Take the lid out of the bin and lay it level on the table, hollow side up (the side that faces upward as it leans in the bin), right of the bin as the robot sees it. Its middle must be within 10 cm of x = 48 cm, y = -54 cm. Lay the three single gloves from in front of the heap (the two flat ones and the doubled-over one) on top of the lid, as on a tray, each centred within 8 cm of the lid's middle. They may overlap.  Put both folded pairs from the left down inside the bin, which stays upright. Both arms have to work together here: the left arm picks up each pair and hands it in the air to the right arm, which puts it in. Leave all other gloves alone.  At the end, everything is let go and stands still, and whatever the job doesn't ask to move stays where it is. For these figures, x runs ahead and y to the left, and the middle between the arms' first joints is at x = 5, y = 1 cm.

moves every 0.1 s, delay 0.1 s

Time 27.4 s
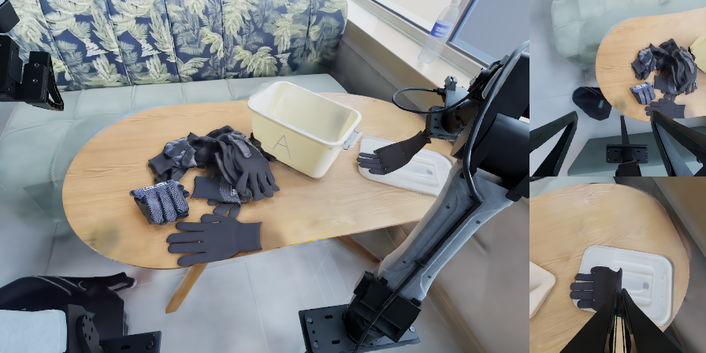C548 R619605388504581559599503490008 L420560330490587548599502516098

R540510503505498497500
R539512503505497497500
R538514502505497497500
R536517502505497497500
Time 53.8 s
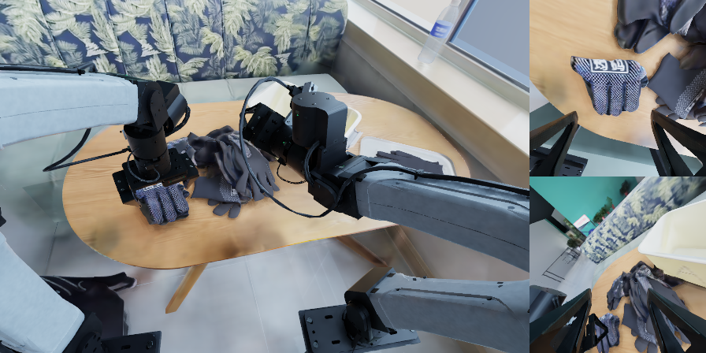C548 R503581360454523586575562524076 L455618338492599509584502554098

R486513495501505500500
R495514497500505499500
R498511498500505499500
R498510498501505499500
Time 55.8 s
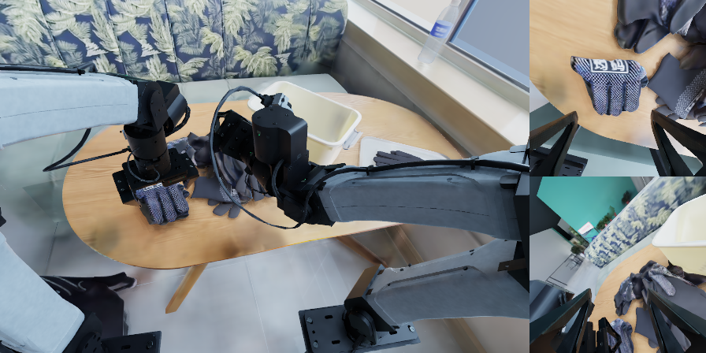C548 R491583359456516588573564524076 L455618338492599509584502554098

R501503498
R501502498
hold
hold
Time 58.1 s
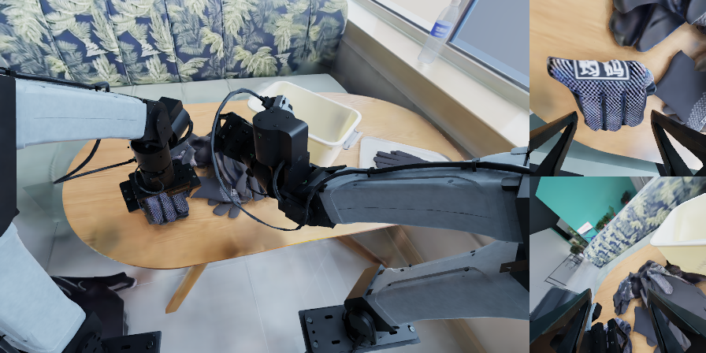C548 R492584358457517589573564524076 L455627339492599510585501552098

L497508501
L497509500
L497506500
L497503500
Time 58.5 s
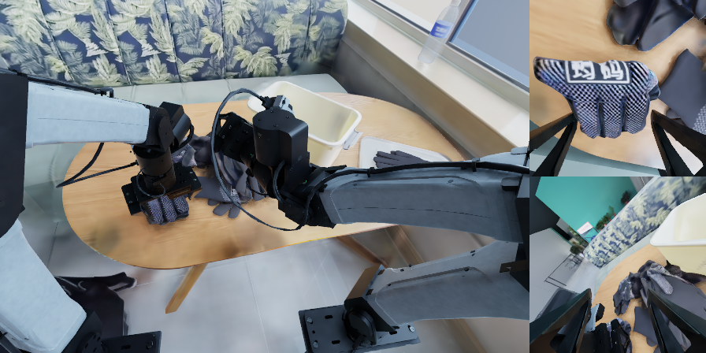C548 R492584358457517589573564524076 L455630340492599510586501552098

L497500500
L497500501
L497500501
L498500501
L498500500500499500466
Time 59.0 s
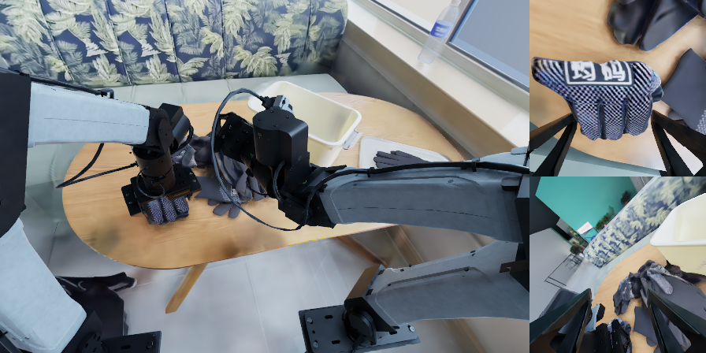C548 R492584358457517589573564524076 L455630340492599509586502552098

L499500500500500500466
L499500500500500500484
L499500500500500500483
L500500500500500500483
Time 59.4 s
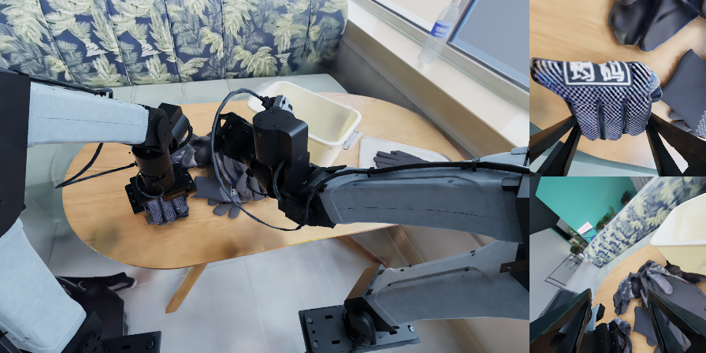C548 R492584358457517589573564524076 L455630340493599509586501552082

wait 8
L501485500
L503471500
L505457506
L507446519507499499490
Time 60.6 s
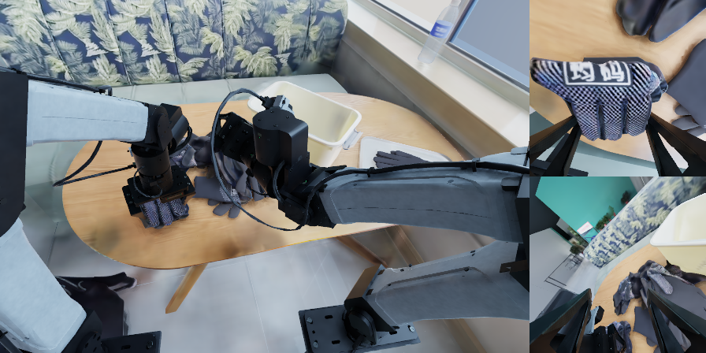C548 R492584358457517589573564524076 L454628337491600503586506551082

L507444528510497495490
L505447530510496491490
L504452532509493484490
L502457533508491479490
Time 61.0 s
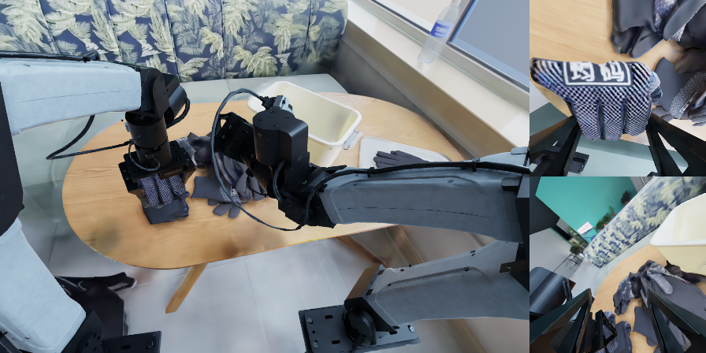C548 R492584358457517589573564524076 L455615343495600506584500554082

L503461535507491476490
L505465536506492474490
L509467536505492473490
L511466536505492472490
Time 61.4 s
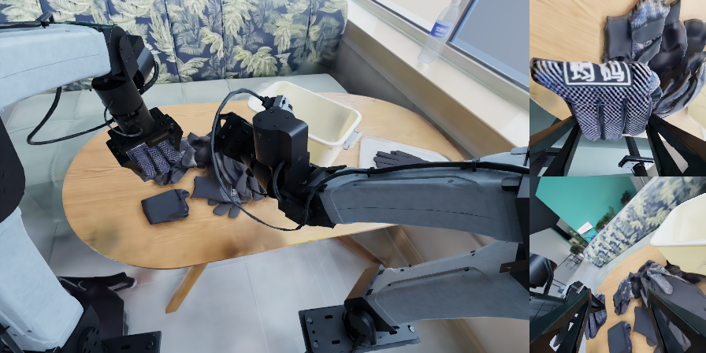C548 R492584358457517589573564524076 L452605354515598513574480564082

L517467534506492472490
L520468532506491472490
L528468529504491474490
L533468531504492477490
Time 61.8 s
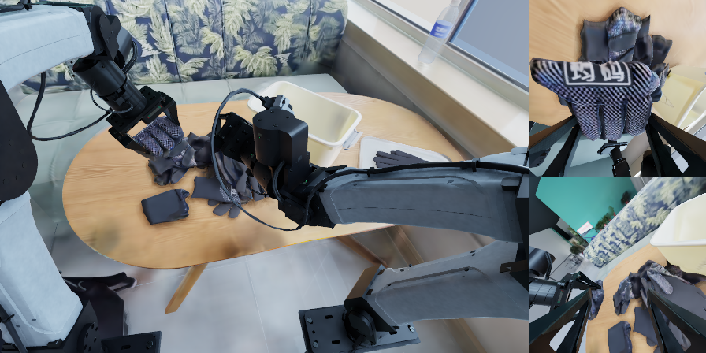C548 R492584358457517589573564524076 L454598363537591519561461569082

L540471528504493479490
L545474524504493481490
L551477517502494482490
L554479514501495483490
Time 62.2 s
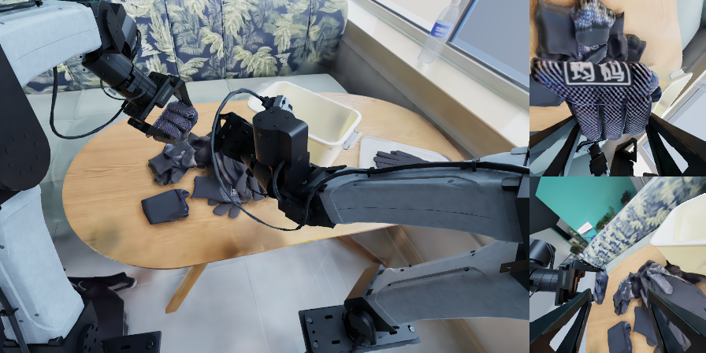C548 R492584358457517589573564524076 L463593372550582527547448572082

R495502510 L552482511500495484490
R490503521 L551486509499495484490
R485505529 L536492503496496488490
R483500534 L522497496494497492490
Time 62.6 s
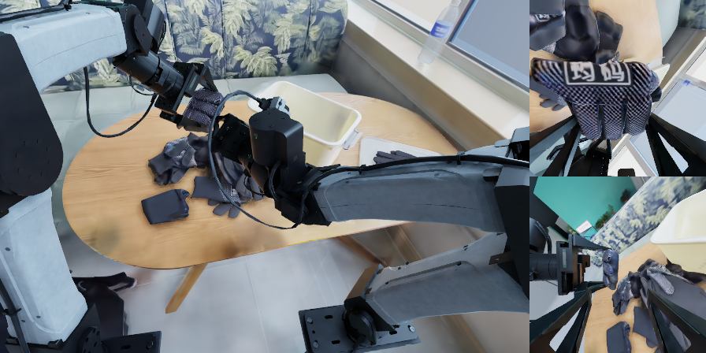C548 R490587360457518588574563523076 L478589378559574534536439570082

R484495533 L512498496496499495490
R486495530 L509498497497500496490
R488495526 L509498497498501497490
R492494520 L509498497499501497490
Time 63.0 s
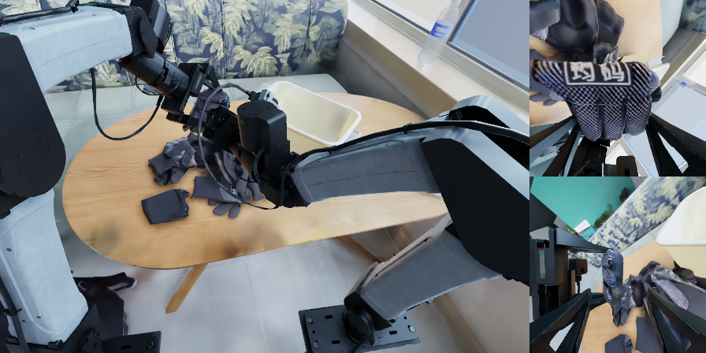C548 R486588369457519588574564523076 L479588378560573533532440574082

R493493518 L508498497
R494493517 L506498498
R493494518 L503498498
R494495517 L501499499
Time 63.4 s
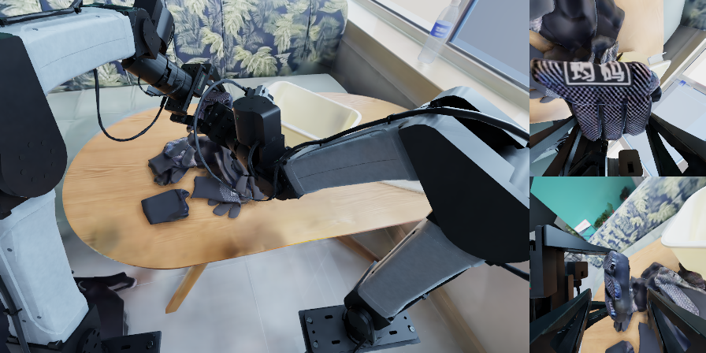C548 R484589372456519588573564523076 L482588377562572532531440574082

R494495517
R494494517
R494495517
R494495514 L501498499
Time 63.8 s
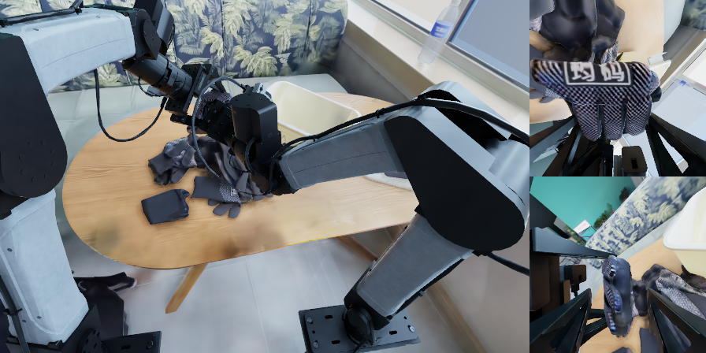C548 R483589375457519588573564522076 L481589377562572532531440574082

R495495511 L501498499
R495495509502499500460 L501497499
R495495508502499500460 L501497499
R496495508502500500460 L500498499
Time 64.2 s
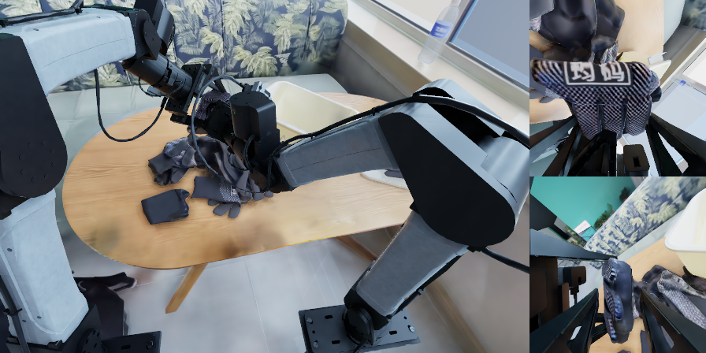C548 R483589376456518588573564523047 L482588377562571532531440574082

R497494509502500500462
R499496507502501500473 L499499500
R500497506502501499479
R501497505502501499479
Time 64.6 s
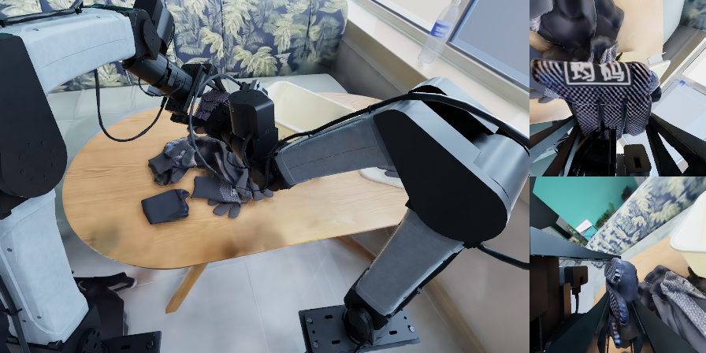C548 R481589376455518587572564524022 L481588378562571533530440574082

R502497504501501500479 L501498498
R502497504 L501498498
R502497503 L502498498
R502497503 L502498498
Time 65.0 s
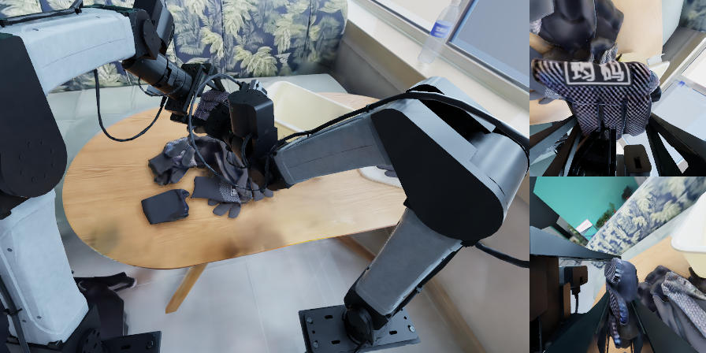C548 R481589377455518587572564525021 L481588378561572533530440574082

R502497503 L502498498
R502497503 L502498498
R502497503 L502498498
R502497503 L502498499
R502497503 L502498498
R502497503 L502498498500501500517
R502497503 L502498498500501500517
R502497503 L502498499500501500512
L500497501
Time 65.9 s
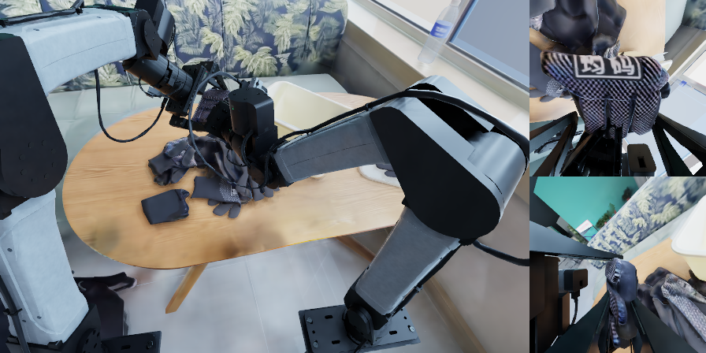C548 R481588378455517588573564525021 L482589377562572531531441575097

L499497502
L499497502
L490487497
L481477493
L473474488
R502499500 L467474485504499500500
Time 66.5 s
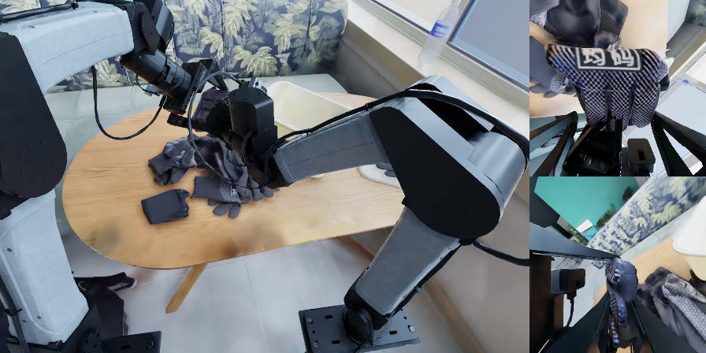C548 R481588377454517587573564526021 L481586375562573529532442575097

R514492507500501498490 L467485485499493503500
R523487512499498495490 L472497488496487507500
R527478514500495495490 L475515487490483509500
R523467511502491496490 L473528485486479511500
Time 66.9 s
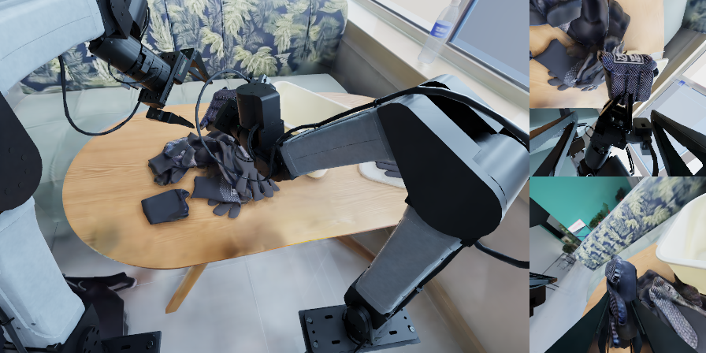C548 R488589382461522589577561519021 L474581369560574531530444578098

R518465508502488495490 L472534484484476512500
R517469507501486494490 L471535483484475513500
R516470507501486495490 L470533483485475513500
R516470507502485495490 L472533483486475513500
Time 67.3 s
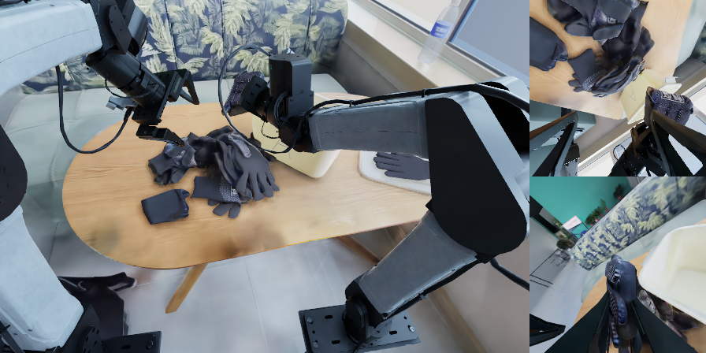C548 R501580390460528587581556519021 L467591362544585528517462591098

R515470507502485495490 L473533483486475514500
R515469507502485494490 L473533482485475514500
R515470506502485494490 L472533482486475514500
R516472507502485494490 L472533481486475514500
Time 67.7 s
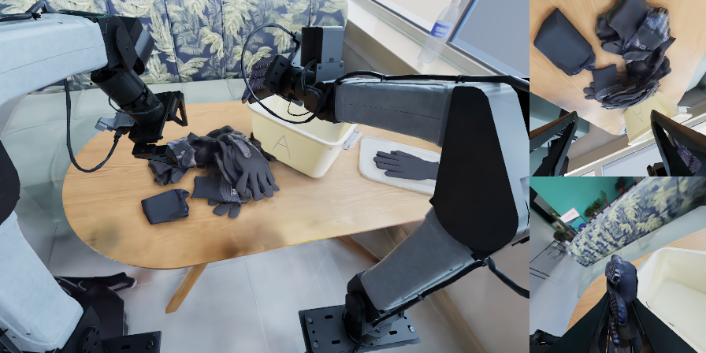C548 R511573395457532585583552522021 L462599357532592522503475597098

R518481508501485493490 L473532480486475514500
R519490510500484492490 L473531481486475514500
R514503508498482488490 L473531481485476514500
R509509505497479484490 L474533481485476514500
